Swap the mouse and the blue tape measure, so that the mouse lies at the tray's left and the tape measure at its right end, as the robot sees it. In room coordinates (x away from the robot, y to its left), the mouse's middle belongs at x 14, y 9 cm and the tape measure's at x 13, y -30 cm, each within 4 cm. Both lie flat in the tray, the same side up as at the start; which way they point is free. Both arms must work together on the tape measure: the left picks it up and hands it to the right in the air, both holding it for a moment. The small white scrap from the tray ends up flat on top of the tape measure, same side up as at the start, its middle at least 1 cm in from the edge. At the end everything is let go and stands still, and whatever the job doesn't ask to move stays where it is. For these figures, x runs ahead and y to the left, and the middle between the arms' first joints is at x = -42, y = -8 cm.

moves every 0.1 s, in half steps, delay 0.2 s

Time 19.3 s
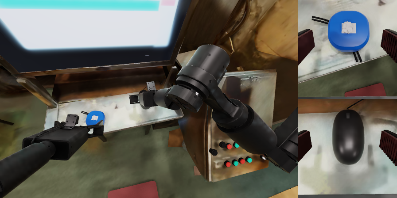C560 R506625321487585551598501522087e590577257 L453624289502582557600501495084e381579211

R499526506 L500526508
R501526506 L501526506
R501524504 L499526506
R499522504 L499526506
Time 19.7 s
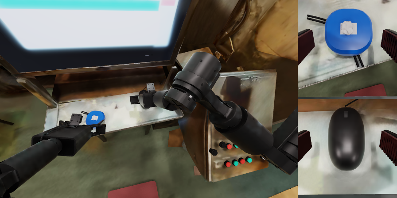C560 R507630323488585551598501521087e591578256 L453629291502582557600501495084e381579210

R500520502 L499526504
R500516500 L499524504
R500508498 L500520502
L500516500
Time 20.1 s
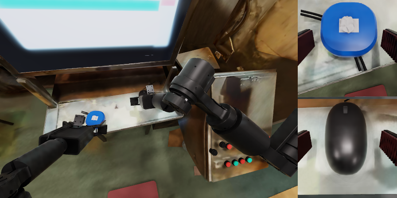C560 R506634324488585551598501521087e591579255 L453634292502582557600501495084e381580209

L500508500
hold
R500500500500498500460 L500500500500500500474
R500500500500498500460 L500500500500500500474
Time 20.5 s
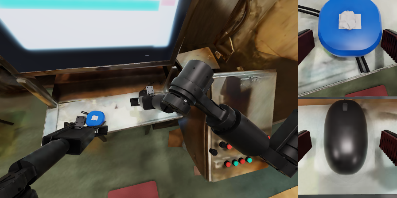C560 R507635323488585551598501521087e591579255 L453636292502582557600501495084e380581208

R500500500500500500465 L500502500500500500481
R500500500500500500485 L500500500500500500486
R500500500500500500486 L500500500500500500486
R500500500500500500486 L500502498500500500486
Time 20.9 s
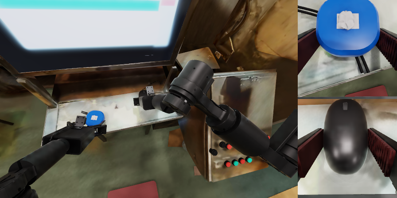C560 R507635323488585551598501522058e592579255 L453635293502582557600501495073e380581208

R500500500500500500487
R498486500 L492484498500506500490
R496474499 L484470497500512500490
R494478499500496500490 L478474496500514500490
R492486498500492500490 L475486495500516500490
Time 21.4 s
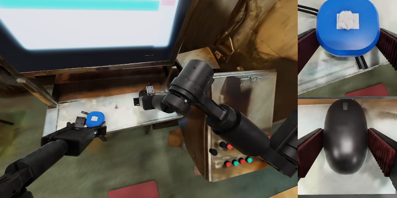C560 R507633323488585551598501522058e592579255 L452633291505583556600501491073e377580208

R494492499500486500490 L473494495500520498490
R494494499500482500490 L471496494500520498490
R494496499500484500490 L467496493500518500490
R494498499500484500490 L469496494500518500490
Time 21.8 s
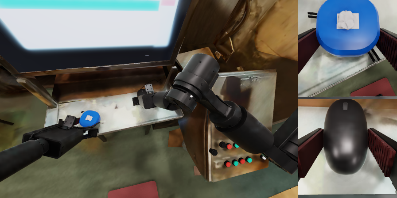C560 R505631322483585549595500532058e593577257 L448631290513583555597500476073e367577205

R494496499500482500490 L471498494500520500490
R496498497500482500490 L471498492500520500490
R496498499502482500490 L469496494500518500490e455486473
R494498499500484500490 L469498494500518500490e456486473
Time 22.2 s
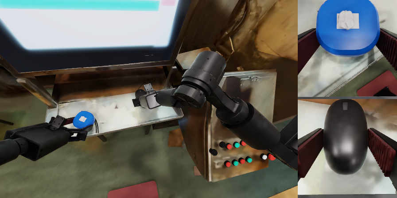C560 R503630322477585547590500544058e598576259 L442631288522583552592500462073e355574201

R494496499500484502490 L471498492500518500490
R494496499500482502490 L471496492500520500490
R496498499500482500490 L469496494500520500490
R495498497500482500490 L469498494500518500490
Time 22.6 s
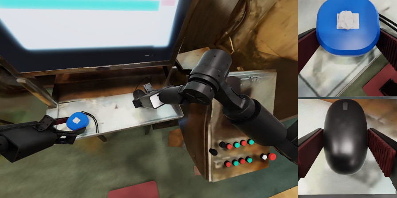C560 R502630321470585543583500556058e602575260 L437630287529583548585500448073e346569196

R494498499500484500490 L469496494500518500490
R494498499500484500490 L469496494500518500490
R494496499500482500490 L471496494500518500490
R496496499500482500490 L471498494498518500490
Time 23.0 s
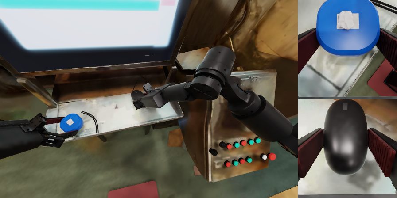C560 R500629320465585539574500567058e606574262 L431629285536582543576500435073e338563193

R496496499500484500490 L471494494498520498490e476476487
R496494499500484500490 L471492494500522498490e480478488
R498496500500490500490 L482494498500510500490
R498490500500492500490 L482488498498516500490
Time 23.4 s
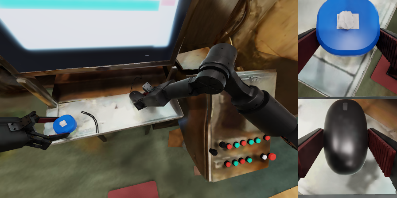C560 R499628319460585534564500577058e608572264 L426628283544582536564500423073e332557191

R495484497500484500490 L477482493500534500490
R492480498500482502490 L472476496498534498490
R494480501500484502490 L472478496498534498490
R494480501500484500490 L475478495498532500490
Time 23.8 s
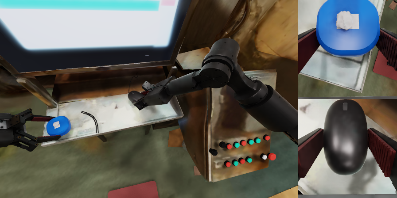C560 R498626318457585529556500583058e610569266 L422626281550583526546500411073e330552192

R494480499500484500490 L476476495498532500490
R496484499500482500490 L480480498498526500490
R498488500500482500490 L485484501498518498490
R500494502498492500490 L494492501500508498490
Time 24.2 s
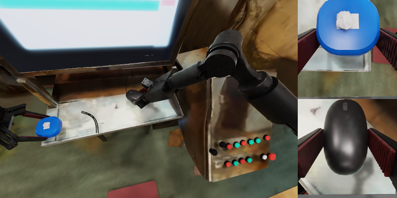C560 R497622318453585523543499590058e611566268 L416622280555583512524499403073e331549196

hold
hold
hold
hold
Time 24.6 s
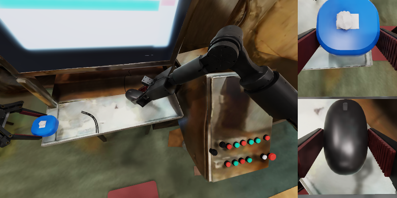C560 R496621318452585521540500592058e610565269 L415620280556582510520499402073e331549198

R489500502e492502498
R462502507499504504490e467504500
R423506507496506507490e437504500
R392510501495506507490e407498498
R365510489495504505490e381490495
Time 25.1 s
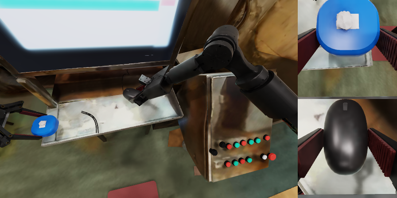C560 R489622320451584521542502591058e603565269 L415620280556582511520499402073e331549198

R350510474495502503490e366482487
R346510455498500500490e362472478
R354512442501496496490e367464471
R369508433503494495490e380462466
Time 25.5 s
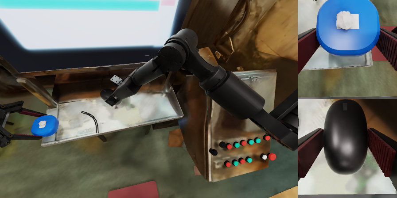C560 R460625316450584520545505589058e580562266 L415620280556582511520499402073e331549198

R394504436505494495490e401464464
R423504446505494495490e429470469
R453500462503494496490e455480479
R482500486e483492493
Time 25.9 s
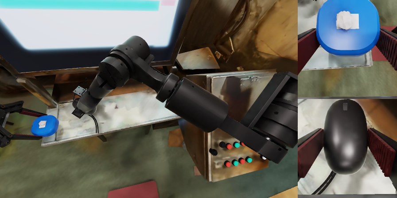C560 R438626304452585521541501591058e560556261 L415620280556582511520499402073e331549198

R496500497
hold
hold
hold
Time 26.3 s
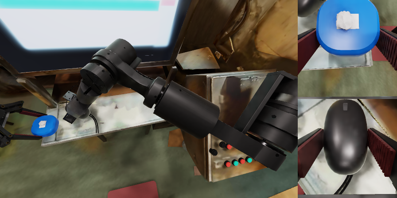C560 R436626302453586520540500592058e555554258 L415620280556582511520499402073e331549198

R500510500
R500520500
R500524500
R500524498
R500522498
R500520500
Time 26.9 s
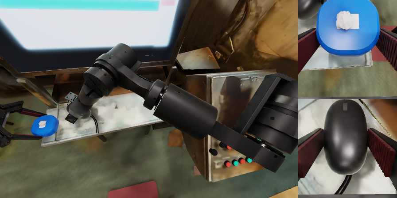C560 R436631302452585521540500592058e555555258 L415620280556582511520499402073e331549198

R500516500
R500514498
R498506498
hold
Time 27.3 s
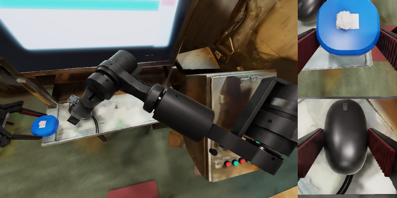C560 R436634302452585521540500592058e555556257 L415620280556582511520499402073e331549198

R500500500500500500528
R500500500500500500528
R501488496500494502523
R502478492500486502507
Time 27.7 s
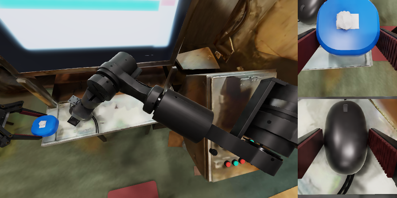C560 R436634302453586521540500592079e556556257 L415620280556582511520499402073e331549198

R503462486500478502500
R505452485501474504500
R498446479501470504500
R493448474499468504500e506474522
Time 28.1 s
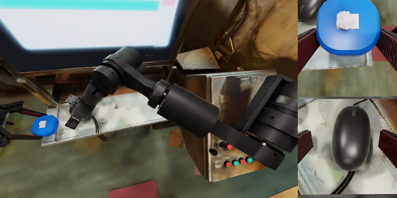C560 R435627299448584514525500597085e558555260 L415620280556582511520499402073e331549198

R477450463497468504500
R464450456499468504500
R457454451499470506500
R457456451499472504500
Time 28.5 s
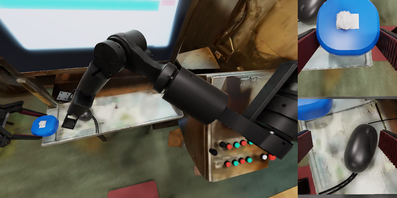C560 R432617292444583500499499600085e557549262 L415620280556582511520499402073e331549198

R467466461500478502500
R476474469498484502500
R487486483498492502500
R497496495
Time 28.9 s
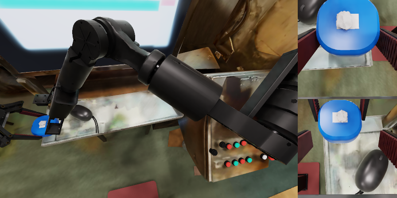C560 R425610284443582490481499598085e550543260 L415620280556582511520499402073e331549198

hold
hold
L508486502
L515472505
L517464505
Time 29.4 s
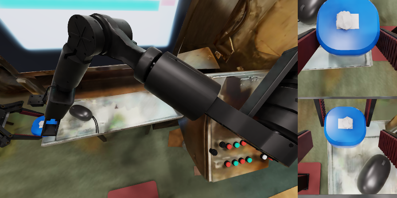C560 R424609283443582490481499598085e549542260 L416620280556582510520499402073e331549199

L517460505
L514464503
L512468502
L506478501
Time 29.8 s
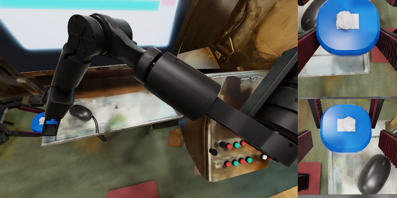C560 R424609283443582489481499598085e549542260 L420612282556582511520499402073e332547201

L502484500
L500492502
hold
hold
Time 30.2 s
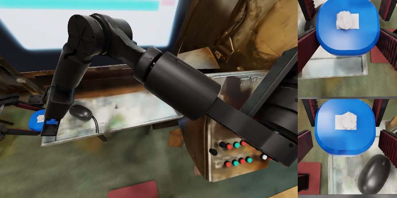C560 R424609283443582489481499598085e549542260 L420609282556582510520499402073e332546202

hold
hold
R498500500500500500473
R500500500500500500473
R500500500500500500480
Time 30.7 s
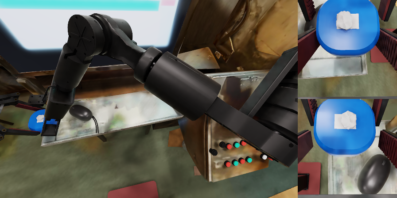C560 R424609283443582489481499598079e549542260 L420609281556582510519499402073e332546202

R500500500500500500486
R500500500500500500486
R500500500500500500486
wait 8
L500500500500500500514
L500500500500502500514
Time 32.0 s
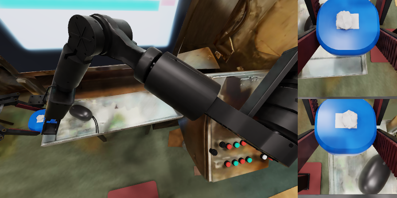C560 R424609283443582489481500598073e549542260 L420609281556582510519499402073e332546202

L500500498500502500512
L500500500500500502505
L488484498
L478466496
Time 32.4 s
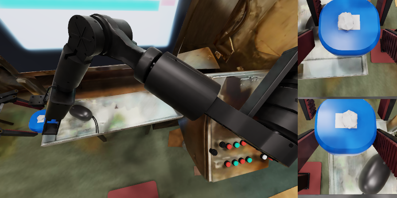C560 R424609283444582489481500598073e549542260 L420608282556582511520499402084e332545202

L466448495
L458434494
L462442495
L470456496
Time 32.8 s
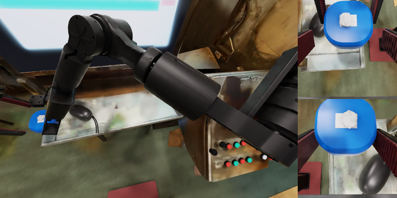C560 R424609283444582489481500598073e549542260 L414599280556582510520499402084e330542201

L484476497
L494494499
L500500500
hold
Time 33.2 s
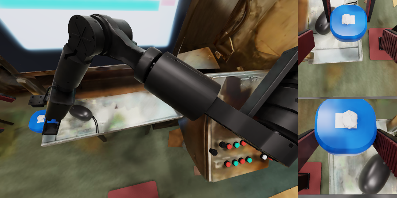C560 R424609283444582489481500598073e549542260 L411592280556582511520499402084e328538200

Re502504500
R505498495495502503490e510516502
R514494493489502506490e522536502
R525490497486504509490e532550502
R539488508484508511490e545566501
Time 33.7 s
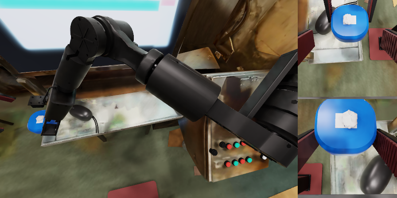C560 R425609281442580486481503598073e552547260 L411592280556582511519499402084e328538200

R558490524485510511490e554574496
R579490544485516511490e565580493
R604496564488520510490e574584486
R629506577493524507490e582586480
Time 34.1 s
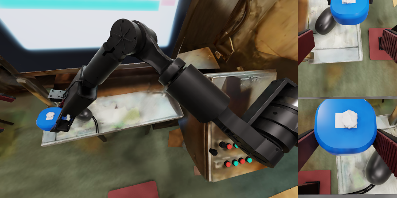C560 R436605285434573482488513598073e562560259 L411592280556582511519499402084e328538200

R654516588497528504490e591584471
R676524588502530500490e596580466
R693532584505532493490e598570460
R702538571506532489490e595560456
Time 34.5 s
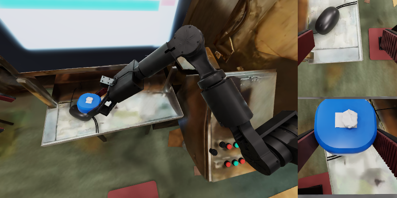C560 R467607302429570494506515599073e579577254 L411592280556582511519499402084e328538200

R705540557509530485490e591552455
R694534541510528482490e584540456
R674530527508524481490e575530460
R644524515507520483490e562522465
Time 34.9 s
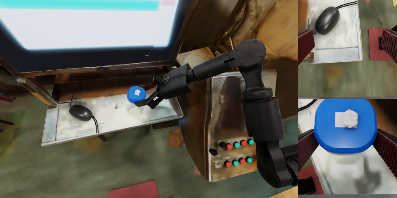C560 R508614314437577512528508596073e597588245 L411592280556582511519499402084e328538200

R607516507507514487490e546516473
R565510503504508491490e528508483
R526504501501504496490e511502494
R506502501
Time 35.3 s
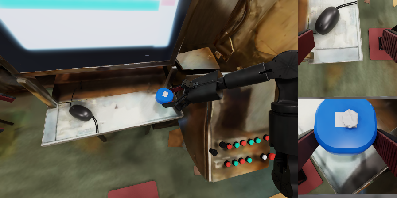C560 R531618316447582522538500592073e607592240 L411592280556582511519499402084e328538200

hold
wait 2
R502510500
R502522500
R500528500
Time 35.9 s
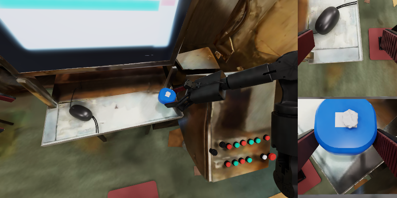C560 R531618316447582523539500592073e608592239 L411592280556582511519499402084e328538200

R500530500
R500528500
R500528498
R500528498
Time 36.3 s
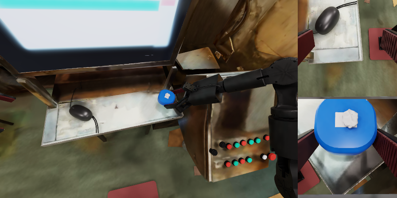C560 R532624317447582523539500592073e609593236 L411592280556582511519499402084e328538200

R500528498
R500528500
R500528500
R500524498
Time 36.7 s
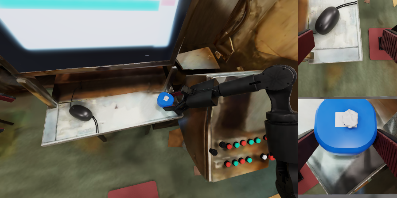C560 R532629317447582523539500592073e610594233 L411592280556582511519499402084e328538200

R500522498
R500518500
R500514500
R500506498
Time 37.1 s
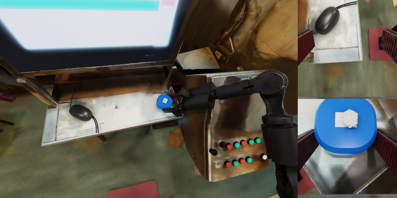C560 R532634317447582523539500592073e610595231 L411592280556582511519499402084e328538200

hold
R500500500500500500514
R500500500500500500514
R500494500500500500512
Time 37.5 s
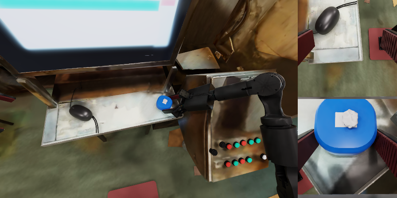C560 R532635317447582523539500592073e610595231 L411592280556582511519499402084e328538200

R500490500500500500505e511496506
R504474499e512494513
R508458500
R511442498498500489500
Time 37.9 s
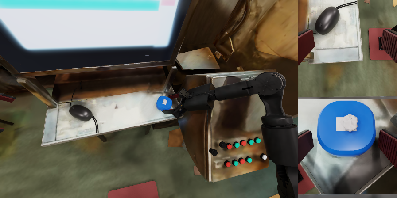C560 R532632316447582522539500592084e610594234 L411592280556582511519499402084e328538200

R513432496494500480500
R510434500493498474500
R508440500491498474500
R506452501492498478500
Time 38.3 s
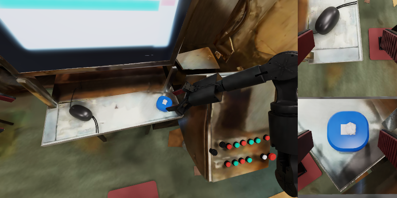C560 R534620315457588519540500592084e608588244 L411592280556582511519499402084e328538200

R505462503495498483500
R502478502498500491500
R500492502
hold
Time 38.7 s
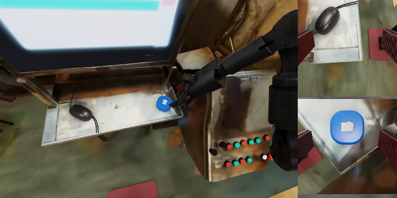C560 R535612315468594514539499592084e603581256 L411592280556582511519499402084e328538200

hold
hold
hold
hold
